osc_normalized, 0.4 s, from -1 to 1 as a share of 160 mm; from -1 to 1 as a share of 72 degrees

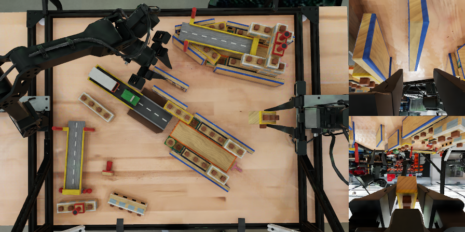R 3 -247 207, 1 94 -33, -100 1 -1, 31. L 148 24 96, -36 -61 -71, 87 -50 0, 32. Camera -3 -2 851, 2 0 -100, -1 -100 0

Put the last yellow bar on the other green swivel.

[0.000, -0.001, 0.002, 0.000, 0.000, 0.000, 1.00, -0.078, -0.095, -0.128, 0.001, 0.001, -0.008, 0.22]
